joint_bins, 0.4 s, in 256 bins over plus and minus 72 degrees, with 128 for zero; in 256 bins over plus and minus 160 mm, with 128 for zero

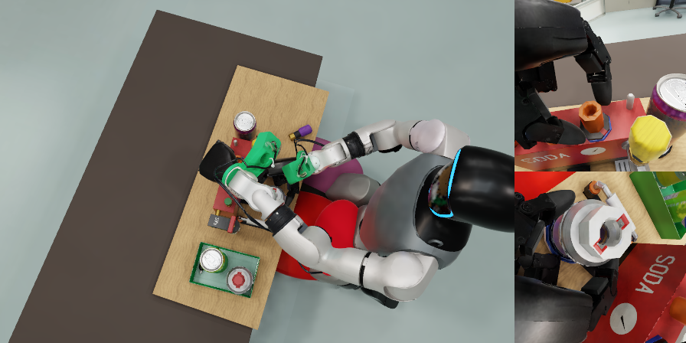R joints -23 -17 47 13 19 22 -17, 297 43 74, -10 86 -49, 99 12 1, 63, tips -1 48 136, -4 122 128, -42 41 60. L joints -62 10 -32 49 33 10 -27, 408 -3 162, -14 -22 -97, -84 55 0, 37, tips 3 -62 131, -1 -107 126, -42 -41 59. Camera 259 236 1110, 9 -24 -97, -93 -36 0

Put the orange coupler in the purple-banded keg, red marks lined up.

128 128 128 128 128 128 128 52 128 128 128 128 128 128 128 128 128 128 128 128 128 128 128 128 0 129 124 127 129 131 127 128 128 128
